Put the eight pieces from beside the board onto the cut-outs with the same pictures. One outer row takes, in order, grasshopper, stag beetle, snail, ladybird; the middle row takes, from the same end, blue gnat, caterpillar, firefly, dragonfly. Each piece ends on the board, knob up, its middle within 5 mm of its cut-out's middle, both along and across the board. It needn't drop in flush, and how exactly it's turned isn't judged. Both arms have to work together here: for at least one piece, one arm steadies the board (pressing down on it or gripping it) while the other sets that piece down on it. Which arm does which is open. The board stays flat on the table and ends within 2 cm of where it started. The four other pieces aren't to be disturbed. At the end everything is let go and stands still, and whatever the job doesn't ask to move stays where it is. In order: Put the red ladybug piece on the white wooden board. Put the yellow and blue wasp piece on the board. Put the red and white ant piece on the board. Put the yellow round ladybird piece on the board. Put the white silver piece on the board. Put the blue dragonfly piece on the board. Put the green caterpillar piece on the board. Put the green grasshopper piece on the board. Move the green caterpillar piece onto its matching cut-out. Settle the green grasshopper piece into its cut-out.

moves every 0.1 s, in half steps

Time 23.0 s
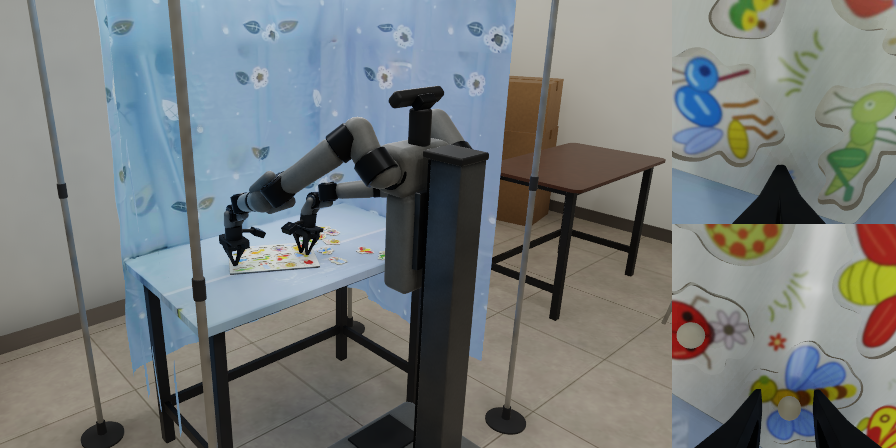C520 R472699730488598487425499566027e563629722 L415700707498600501557502418000e460612636

R504458501 L507510496
R521456507500486500500 L506504498
R538462508499474498500 L504498499
R578478517499452498500 L502494499
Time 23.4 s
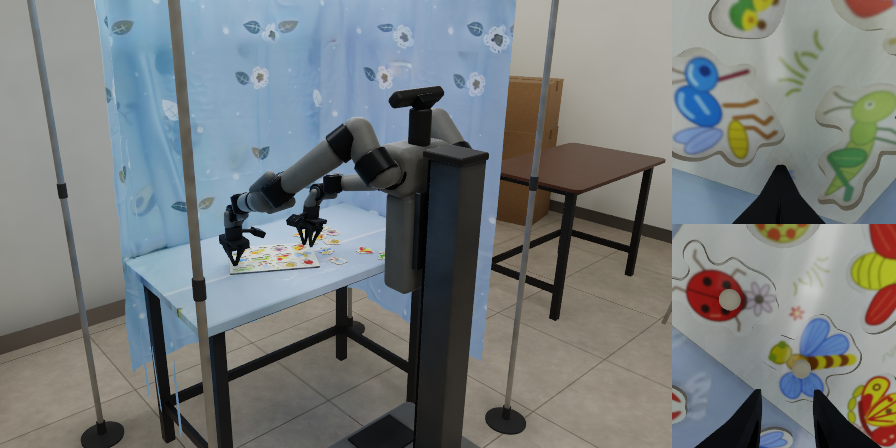C520 R476692731489598486416499555027e570624726 L415700707498600501557502418000e460612636

R603484525499436498500 L500490500
R633492537501424496500 L500478500
R643496542501416498500 L500466500
R641492543501414498500 L498448499
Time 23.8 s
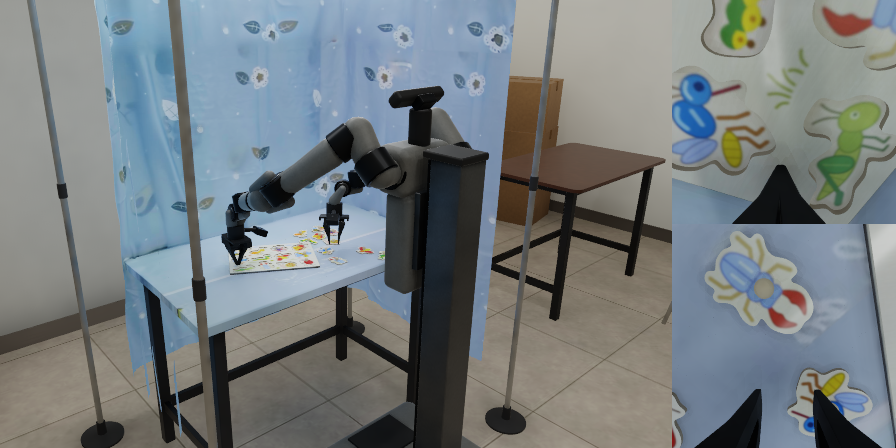C520 R501692734500598482400500499027e587616731 L417699707500600500556500417000e460611635

R635492542502418499500 L486426496
R611494539502434499500 L478424467501498502529
R592498536504448499500 L473430441500498500529
R553498524502468499500 L458454398498496501523
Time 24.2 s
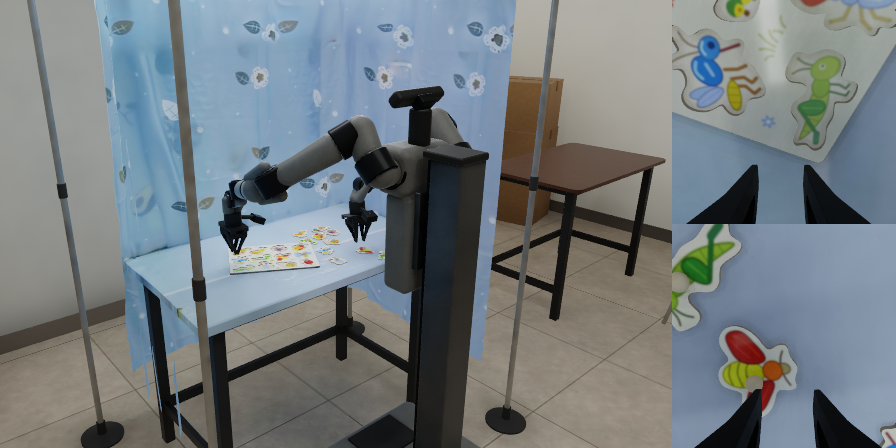C520 R522692739508598483411500455027e595610732 L415686701500600502555502417026e457603626

R528498517502482499500 L451474375496496501505
R508506514502494501500 L454488378
R500512508 L462492396
R498514507 L478492440
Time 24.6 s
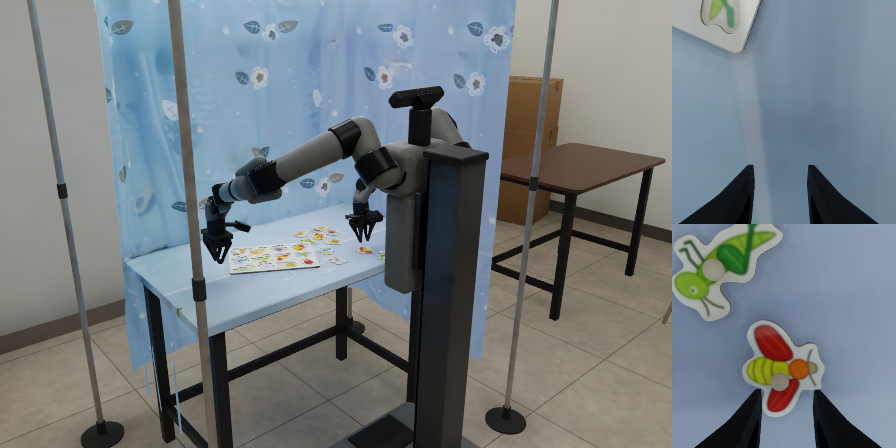C520 R525693741509598485413500450027e596610732 L406685678499600499558499418028e455597612

R500514500 L490492472
R496508499 L499492496
R494504502 L501492504
R495500504 L502494506
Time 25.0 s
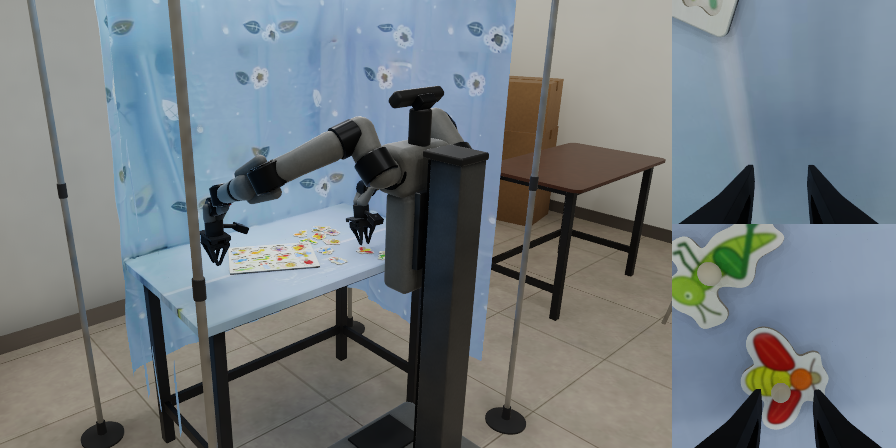C520 R525696741509598485413500450027e596611731 L406685676499600499557500418028e456596610

R497498503 L502494506
R497498503 L502494506
R497498503 L502492506
R497498503 L499494504
L501496502
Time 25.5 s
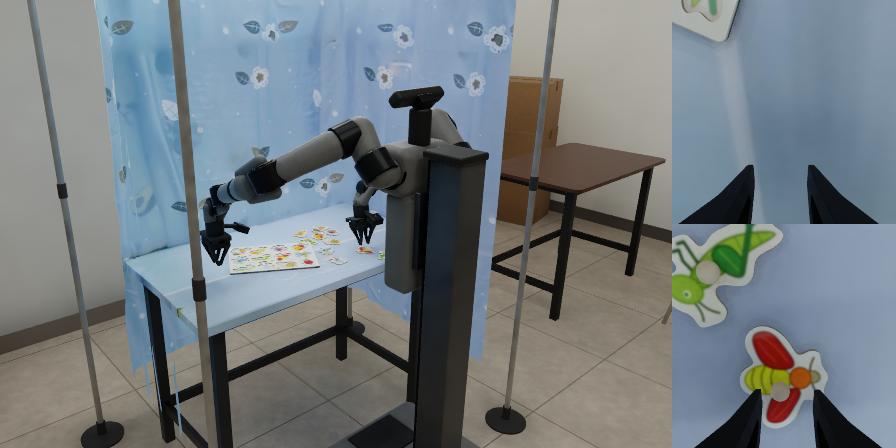C520 R525695741509598485413500450027e596611731 L406685676500600499557499418028e456596610

L498496501
L498496501
hold
hold
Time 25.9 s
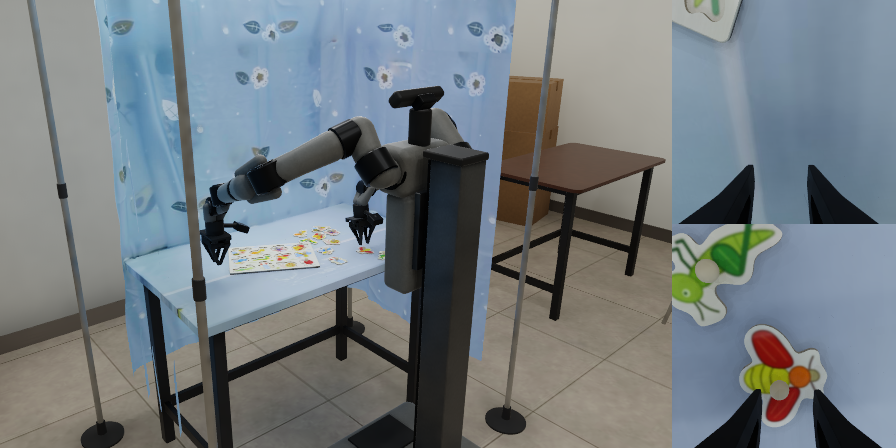C520 R525695741509598485413500450028e595611731 L406684677500600499557500418028e456596610

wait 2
R501512504
R504524507
R506528505
R504526501
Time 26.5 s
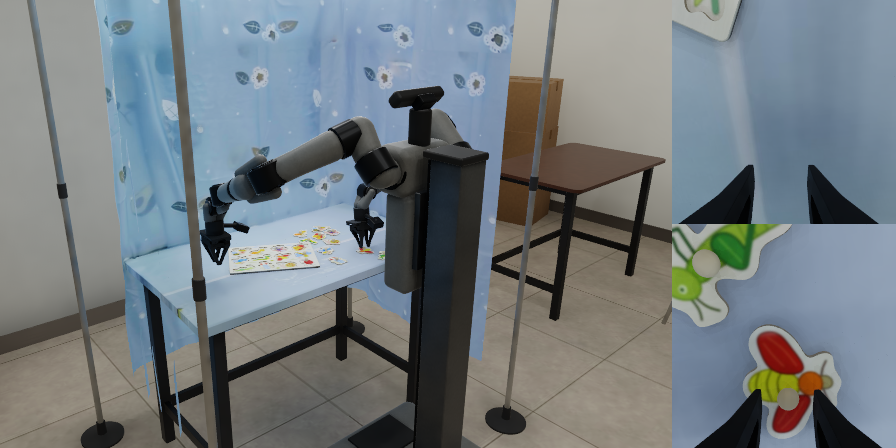C520 R525700743509598485413500450027e595614731 L406684677500600499557500418028e456596610

R499516498
R499512498
R499506498500500500479
R500502500500500500479
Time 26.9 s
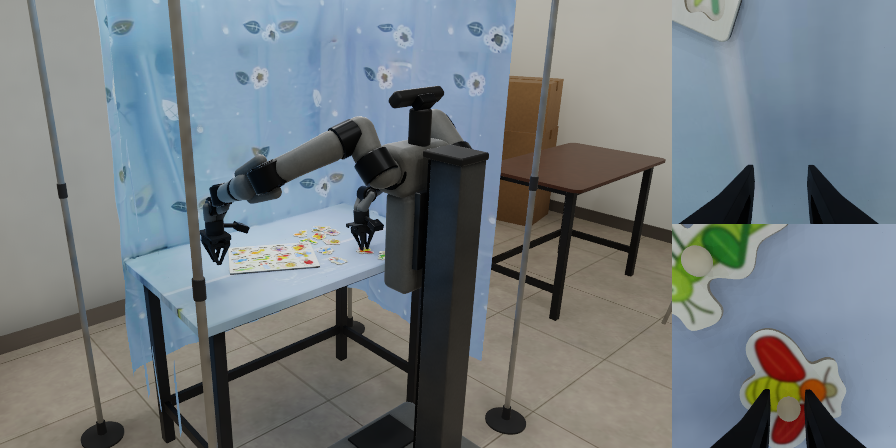C520 R525701743509598485413500450014e594615731 L406684677500600499557500418028e456596610

R502502499500500500489
R501502498
hold
R503502497
R502492499499500498504
R502484499
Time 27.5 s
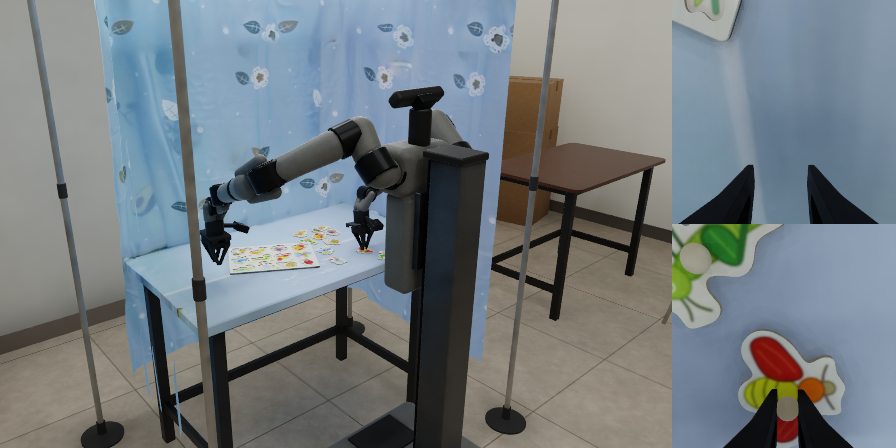C520 R525701743508598485413500451011e594615731 L406684677500600499557500418028e456596610

R498466499
R496452499
R473450499502510501500
R457458496502520501500
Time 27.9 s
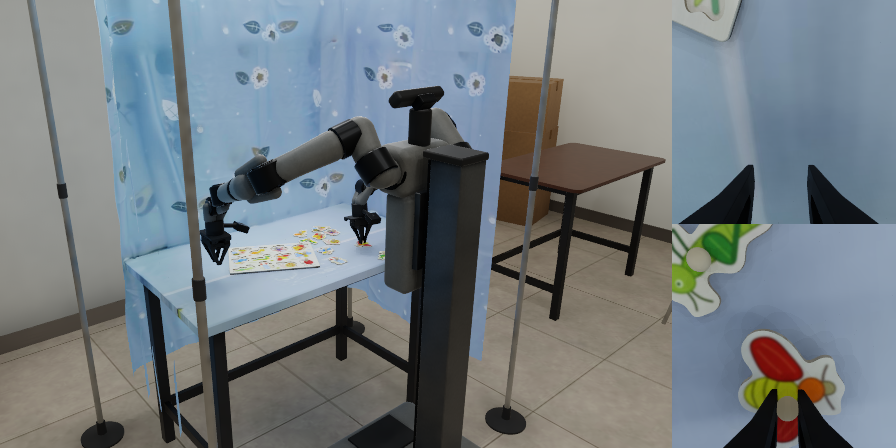C520 R522694743508598485411500455011e594612731 L406684677500600499557500418028e456596610

R424470480500536500500
R394478472498548501500
R360482461499558502500
R346486455499564502500
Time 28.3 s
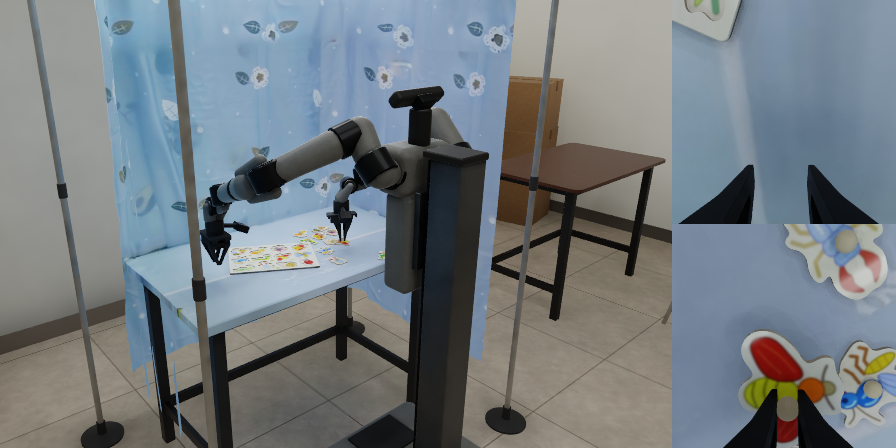C520 R501691740502599484400501493011e585616731 L406684677500600499557500418028e456596610

R342490450497566503500
R342494450497564503500
R352500457498564501500
R354496455498564501500e365512451
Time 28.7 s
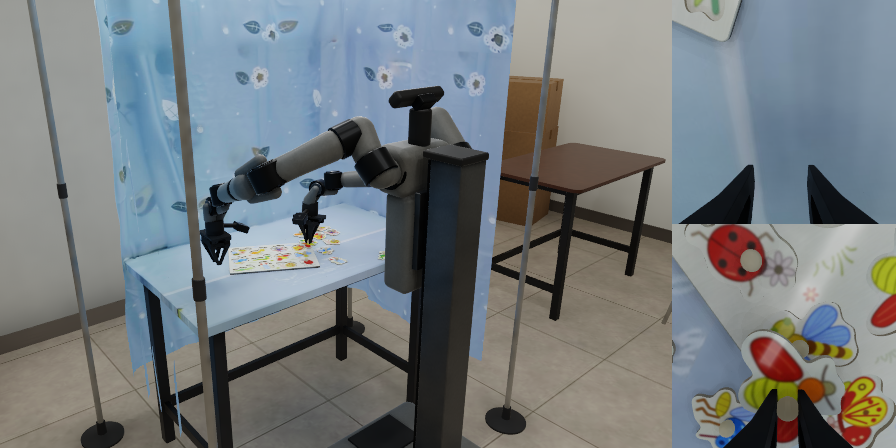C520 R472692733494599485409500540011e564623725 L406684677500600499557500418028e456596610

R373492457499552502500e377498450
R393488466501540502500
R430488481501524502500
R457490487501514502500
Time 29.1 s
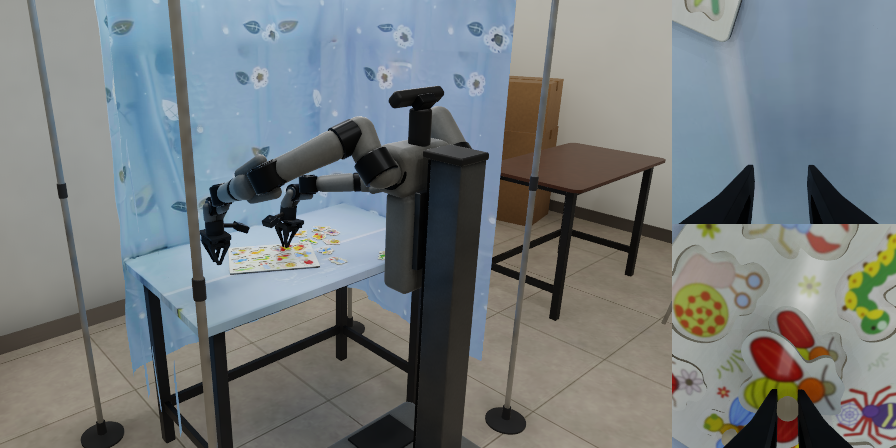C520 R455692727490599486421500561011e546623716 L406684677500600499557500418028e456596610

R480502497501506502500
R493514504
R497514505
R498514499
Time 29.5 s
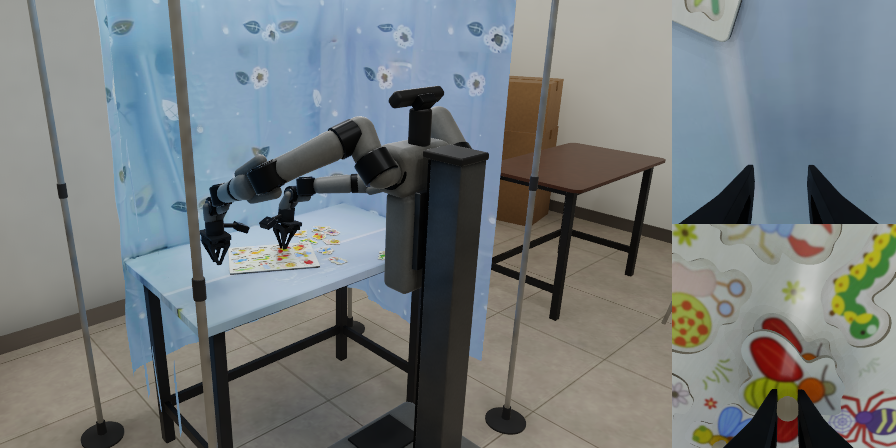C520 R453694728489599487423500563011e544623715 L406684677500600499557500418028e456596610

R498508499
hold
hold
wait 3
R498502501500508500500
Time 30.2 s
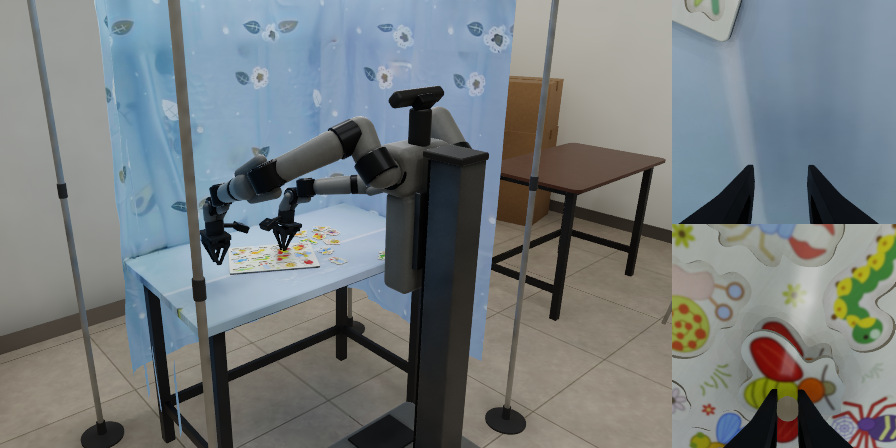C520 R453695727489599487423500564011e544624714 L406684677500600499557500418028e456596610

R498506501500514500500
R499514498500512500500
R501522498500506500500
R502520499
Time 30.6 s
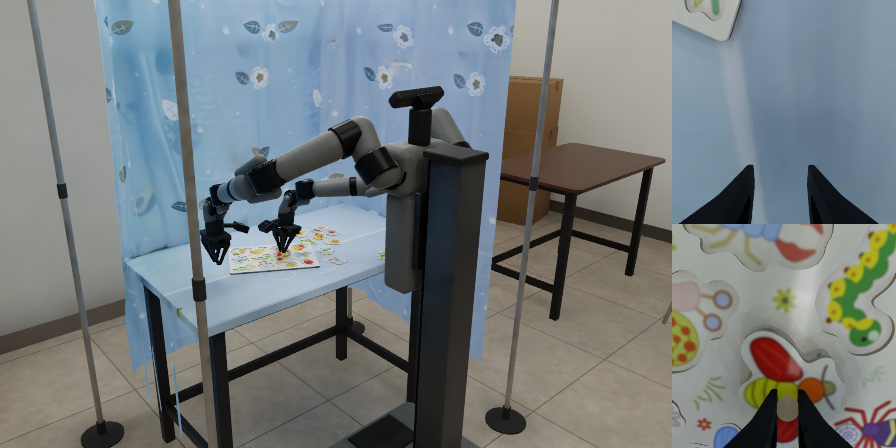C520 R453697727488599488427499568011e543625713 L406684677500600499557500418028e456596610

R502516499
R499510498
R501506498
R501504498500500500518
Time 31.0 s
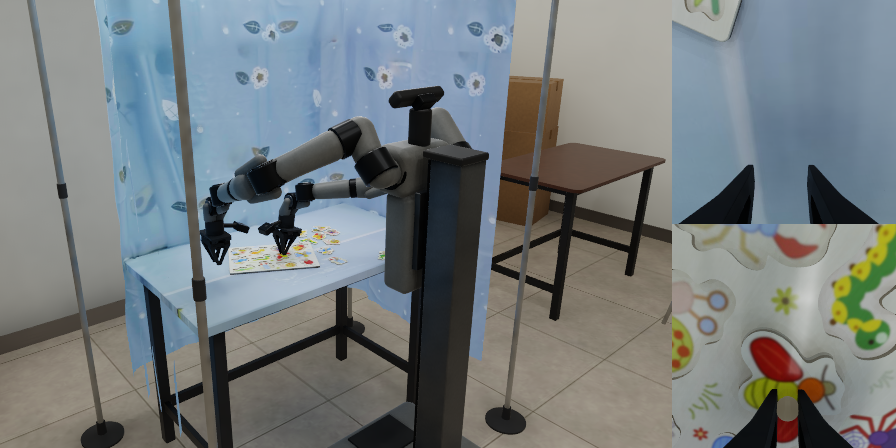C520 R453699727488599488427499569013e543626712 L406684677500600499557500418028e456596610

R502502499500500500518
R500502500500500500513
hold
hold
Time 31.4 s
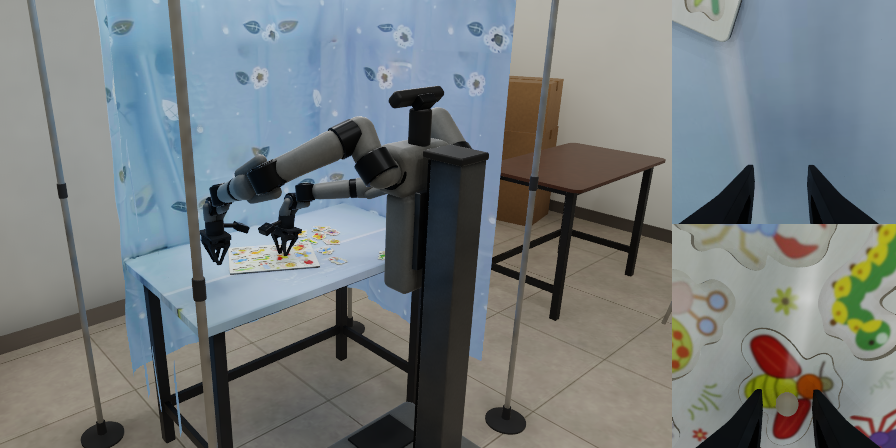C520 R453699727488599488427499569027e543626713 L406684677500600499557500418028e456596610

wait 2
R502494499
R500486500
R502472499
R505462503
R528462523499502498500
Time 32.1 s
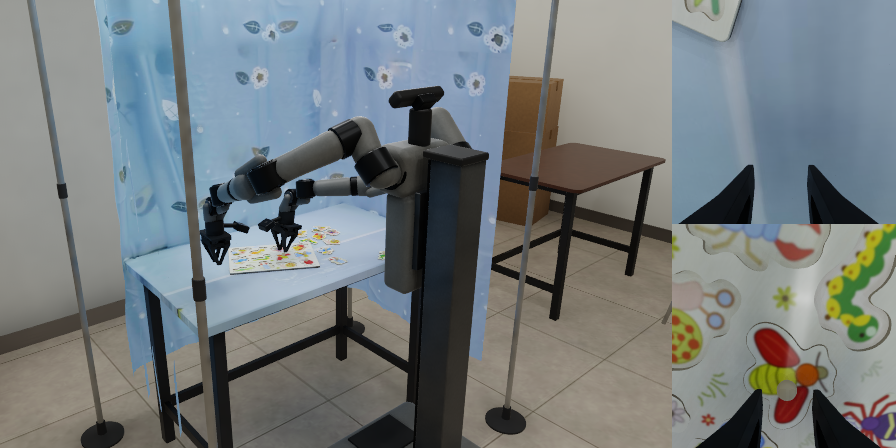C520 R453694728487598488427499569027e546625715 L406684677500600499557500418028e456596610

R546468539
R590482574499508498500
R619490595499512498500
R643500615501514496500
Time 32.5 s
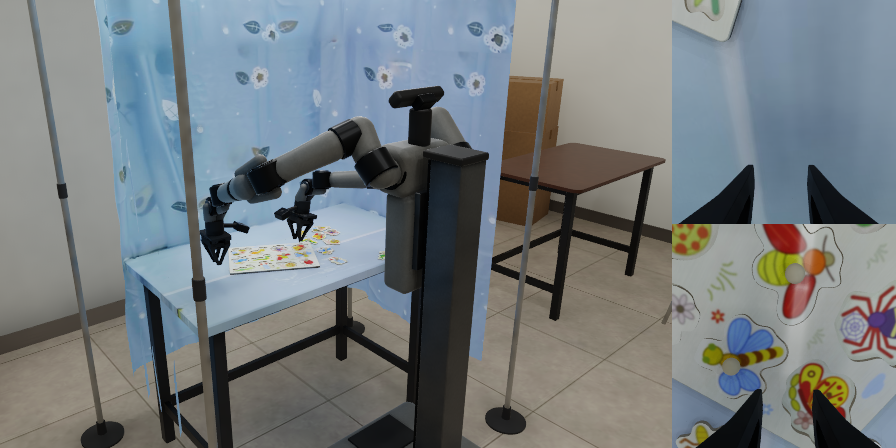C520 R469690741486598489430498571027e560624723 L406684677500600499557500418028e456596610

R649504621499514496500
R633506601499510496500
R611506582499508496500
R570506547
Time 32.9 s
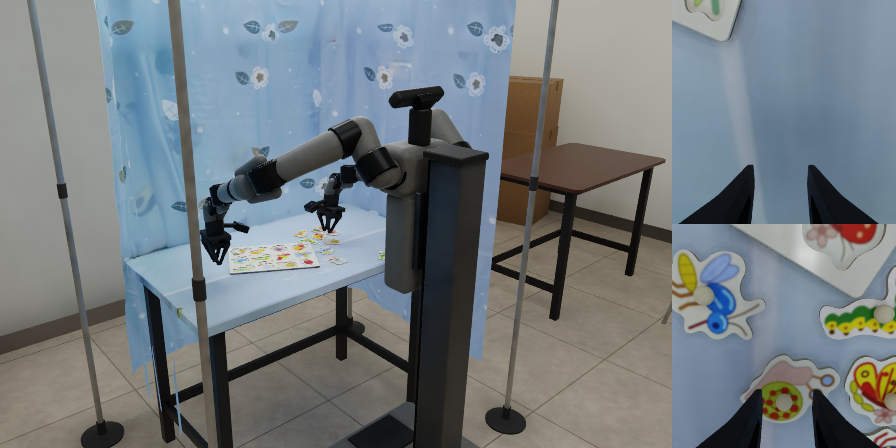C520 R493691761488599490436499577027e579622729 L406684677500600499557500418028e456596610

R538504522
R513512502
R501518496
R499518496
